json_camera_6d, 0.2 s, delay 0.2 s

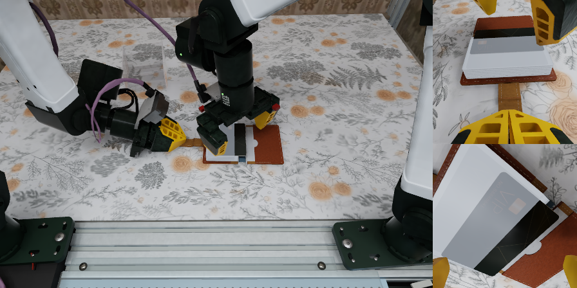R 47 -16 554, 12 66 74, 80 -51 32, 93. L -74 -11 584, 94 25 24, -5 79 -61, 0. Camera 457, -2 -63 -77
{"right": {"position": [0.047, -0.016, 0.554], "rotation": [-0.591, -0.552, 0.588, 0.797, -0.511, 0.322], "gripper": 0.093}, "left": {"position": [-0.074, -0.011, 0.584], "rotation": [0.343, -0.559, -0.755, -0.052, 0.791, -0.609], "gripper": 0.000}}

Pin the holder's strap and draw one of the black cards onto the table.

{"right": {"position": [0.049, -0.025, 0.555], "rotation": [-0.991, 0.040, 0.131, 0.049, -0.792, 0.609], "gripper": 0.093}, "left": {"position": [-0.081, 0.002, 0.587], "rotation": [0.386, -0.585, -0.713, -0.035, 0.763, -0.645], "gripper": 0.000}}
